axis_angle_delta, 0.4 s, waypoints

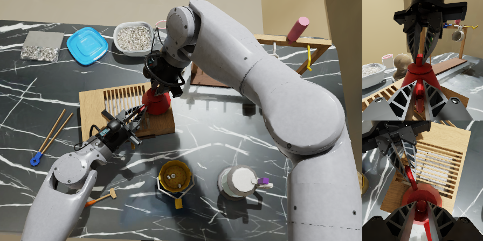R 472 56 148, -22 37 -90, 88 48 -2, 15. L 429 88 119, 78 -61 -14, -62 -79 0, 9. Camera 164 3 854, 30 -3 -95, 3 -100 4

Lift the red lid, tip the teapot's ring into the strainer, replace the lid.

right position: 0.0 0.0 -0.3; gripper: 0.0
left position: 0.0 0.0 0.0; rotation: -0.92 -0.38 0.08 0.1; gripper: 0.0
